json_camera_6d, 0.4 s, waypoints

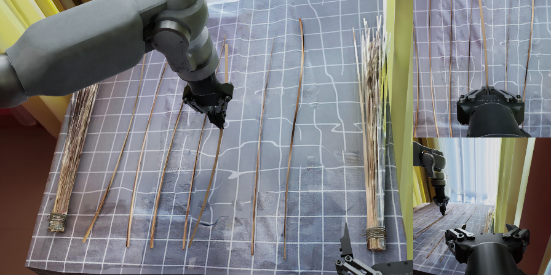R 244 109 709, 6 -67 74, 96 -16 -23, 102. L 29 -24 1010, 26 54 80, 96 -2 -29, 4. Camera 869, -26 -53 -80
{"right": {"position": [0.244, 0.109, 0.709], "rotation": [-0.273, -0.721, -0.637, 0.960, -0.164, -0.225], "gripper": 0.102}, "left": {"position": [0.029, -0.024, 1.010], "rotation": [0.136, -0.843, 0.521, 0.957, -0.025, -0.290], "gripper": 0.004}}

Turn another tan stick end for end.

{"right": {"position": [0.244, 0.109, 0.709], "rotation": [-0.273, -0.721, -0.637, 0.960, -0.164, -0.225], "gripper": 0.102}, "left": {"position": [0.027, -0.027, 1.003], "rotation": [0.139, -0.846, 0.514, 0.956, -0.022, -0.293], "gripper": 0.000}}
